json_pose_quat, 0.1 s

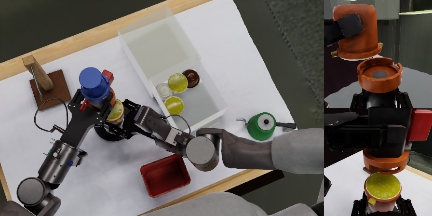R 401 14 113, 73 62 -28, 65 -76 0, 52. L 428 28 232, 64 -76 -1, 76 64 0, 48. Camera 97 9 1214, 24 -10 -97, -39 -92 0
{"right": {"position": [0.401, 0.014, 0.113], "rotation": [0.206, -0.752, -0.276, -0.562], "gripper": 0.052}, "left": {"position": [0.428, 0.028, 0.232], "rotation": [0.640, 0.300, 0.642, -0.296], "gripper": 0.048}}

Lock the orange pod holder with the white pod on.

{"right": {"position": [0.413, 0.020, 0.114], "rotation": [0.206, -0.750, -0.276, -0.564], "gripper": 0.038}, "left": {"rotation": [0.640, 0.301, 0.642, -0.296], "gripper": 0.034}}
